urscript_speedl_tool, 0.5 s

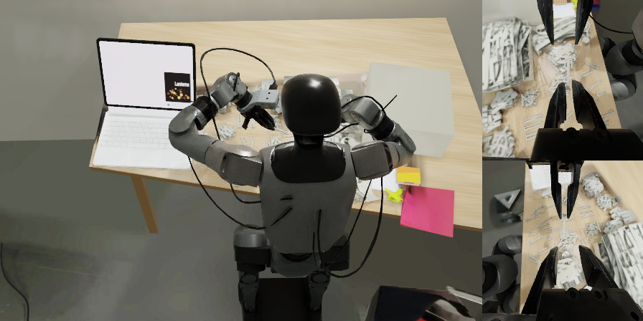R 155 1107 840, -67 72 19, 28 1 96, 30. L 84 1118 856, 67 72 -21, -28 -2 -96, 8. Camera 1236, 0 83 55, 100 0 0

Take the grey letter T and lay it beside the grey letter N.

speedl(in_tool([0.001, -0.001, 0.000, 0.00, 0.00, 0.00]), a=5) # right
rq_move(163) # right
speedl(in_tool([0.000, 0.000, 0.000, 0.00, 0.00, 0.00]), a=5) # left
rq_move(250) # left
